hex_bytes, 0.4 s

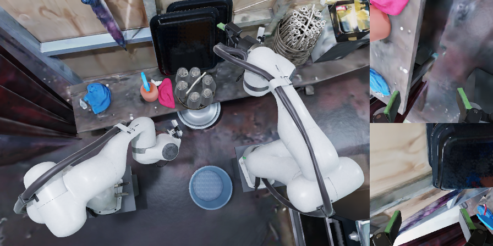R 133 1063 533, -68 35 64, 6 90 -43, 85. L -158 1400 181, -30 89 33, 46 44 -77, 85. Camera 1999, 0 99 16, 100 0 0

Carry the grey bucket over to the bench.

80080080080080080000076BCE387E7D6873B5F022
